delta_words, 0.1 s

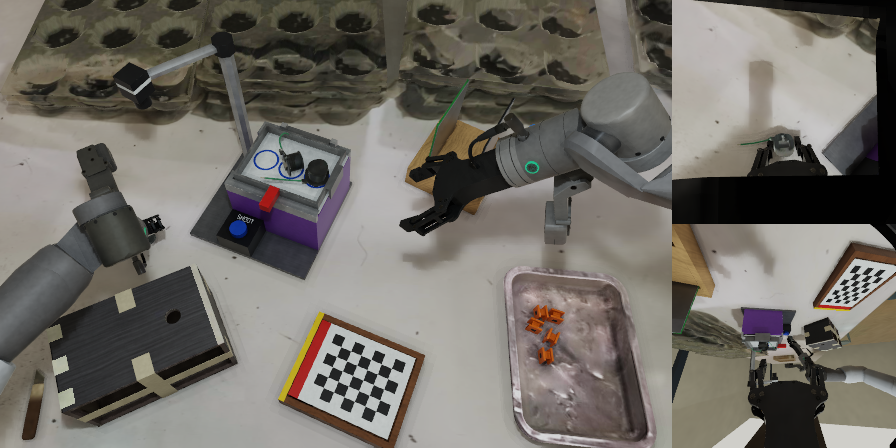R 101 533 350, -65 74 16, -24 1 -97, 71. L -331 724 406, -25 84 47, 88 0 47, 40. Camera 752, 0 86 51, 100 0 0

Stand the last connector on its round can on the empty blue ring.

R right 0 tipaway 0 open 1 L right 2 up 17 near 1 tipaway 0 close 19
